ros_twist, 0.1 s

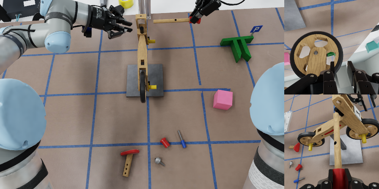R 675 -172 313, -32 59 -75, 92 1 -39, 21. L 755 62 203, 15 -83 -54, 97 1 24, 25. Camera 179 -17 801, 41 4 -91, -2 -100 -6

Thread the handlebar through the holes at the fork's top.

right_twist: {linear: {x: 0.004, y: 0.000, z: 0.002}, angular: {x: -0.01, y: 0.00, z: 0.03}}
right_gripper: {position: 0.000}
left_twist: {linear: {x: 0.000, y: 0.000, z: 0.000}, angular: {x: 0.00, y: 0.00, z: 0.00}}
left_gripper: {position: 0.024}
